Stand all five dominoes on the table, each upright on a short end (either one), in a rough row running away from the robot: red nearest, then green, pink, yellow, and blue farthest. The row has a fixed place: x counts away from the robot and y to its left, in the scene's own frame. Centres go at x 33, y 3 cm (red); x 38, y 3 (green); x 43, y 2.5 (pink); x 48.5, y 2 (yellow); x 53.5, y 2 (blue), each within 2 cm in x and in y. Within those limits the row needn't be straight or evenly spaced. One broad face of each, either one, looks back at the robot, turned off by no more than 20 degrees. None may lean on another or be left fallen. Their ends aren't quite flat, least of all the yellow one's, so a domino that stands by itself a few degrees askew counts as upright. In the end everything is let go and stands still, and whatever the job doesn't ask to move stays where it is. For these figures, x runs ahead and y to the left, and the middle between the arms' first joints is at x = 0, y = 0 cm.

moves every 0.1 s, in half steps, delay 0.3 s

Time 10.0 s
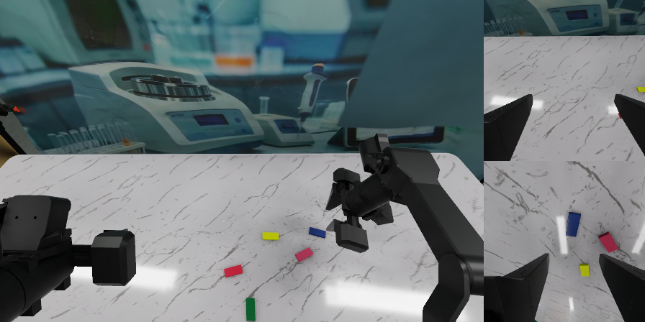C547 R550632325468594513475505403052 L442588294502566575600500498087

hold
hold
hold
hold
hold
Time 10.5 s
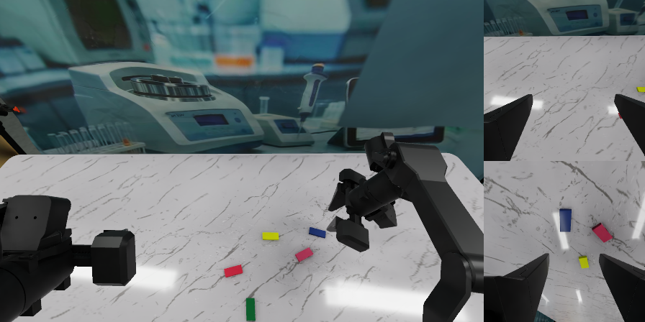C547 R551631325465593511470500405052 L442588294502566575600500498087

R499510502
R500518506
R500524506499500502495
R500526506501500503495
R500524504
R500524504
R500524504499500502496
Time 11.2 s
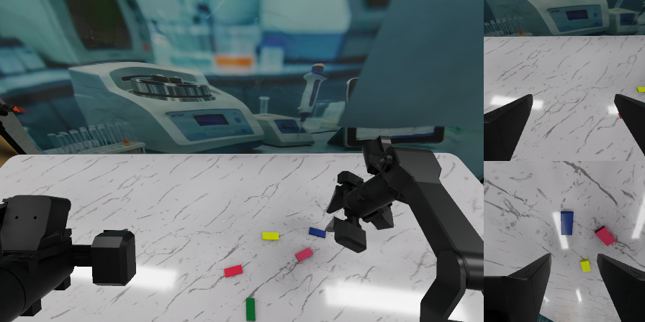C547 R550635326464592511470500405045 L442588294502566575600500498087

R500524504
R500526504501500503495
R498524504
R499526502
R499526502
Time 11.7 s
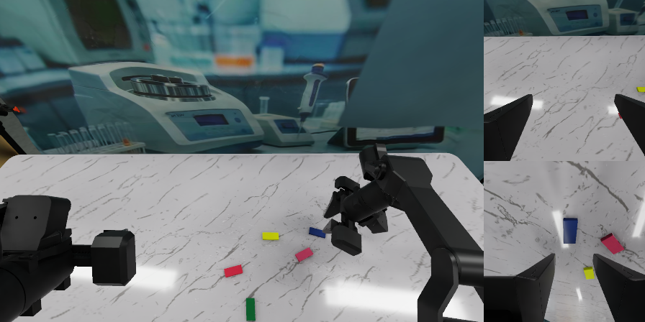C547 R550641327463592512470500405040 L442588294502566575600500498087

R501526503499500502500
R501526503
R499524502499500502500
R497524501
R500516500
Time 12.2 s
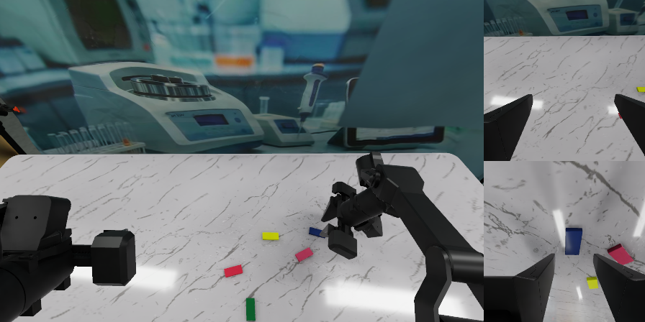C547 R550647327461591512470500405040 L442588294502566575600500498087

R500508500
R500504500
R500508500
R500512500
R500510500
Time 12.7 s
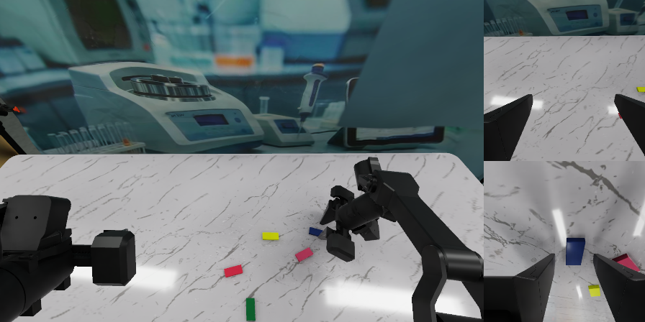C547 R550651328461591512470500405040 L442588294502566575600500498087

R500512500
R500508500501500503494
R500506500501500503494
R500502500500500500490
R500502500500500500495
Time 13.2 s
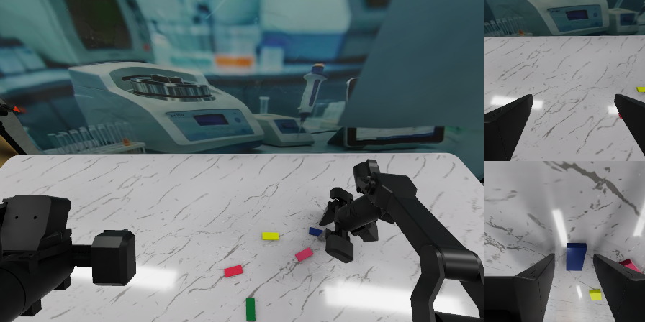C547 R550653328461591512470500405037 L442588294502566575600500498087

R500502500500500500488
R501502498498500499495
R500498500501500498489
R501500498500500500494
R500498500500500500495
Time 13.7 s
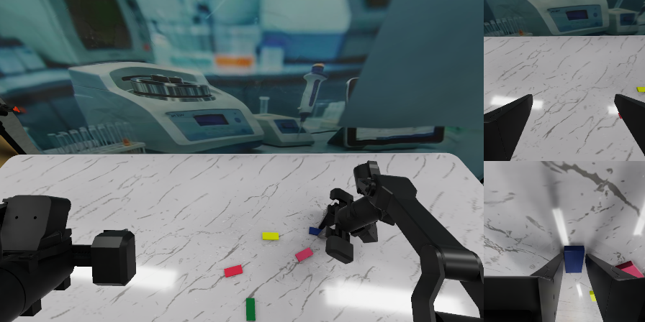C547 R550653328460591512470500405018 L442588294502566575600500498087

hold
R498496499
R500494500
R500484500500500500506
R500476500
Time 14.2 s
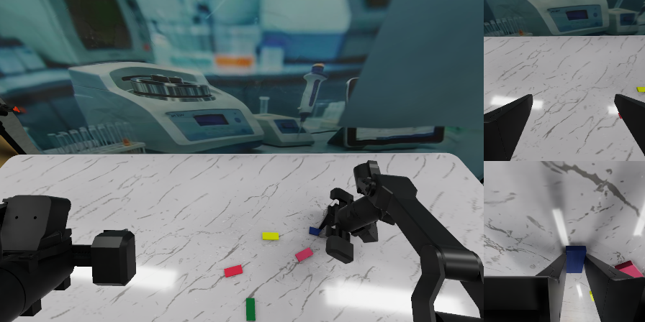C547 R550653328460591512470500405017 L442588294502566575600500498087

R498472499
R500472500
R500484500
R500492500
hold
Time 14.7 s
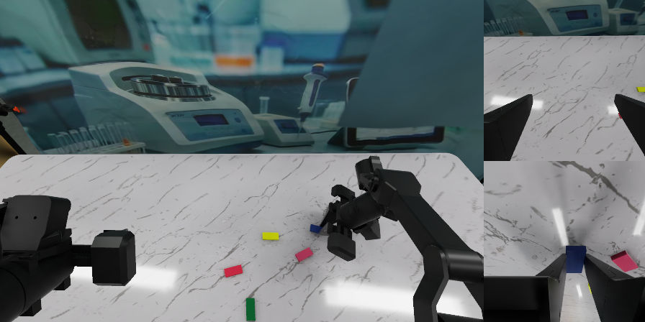C547 R550648328460591512470500405017 L442588294502566575600500498087

hold
R497498503503496497500
R488500512515486491500
R477502523527472483500
R466500536537458474500
R456496543544450466500
